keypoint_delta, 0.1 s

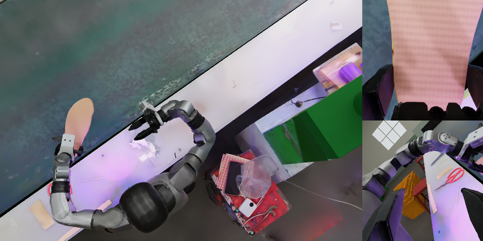R -173 1240 146, -84 -1 -54, -40 68 61, 60. L -455 1418 115, -4 87 49, 97 15 -18, 70. Camera 1468, 0 99 15, 100 0 0

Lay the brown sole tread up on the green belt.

R500500500502497497498503503 L501510520474492515518510483
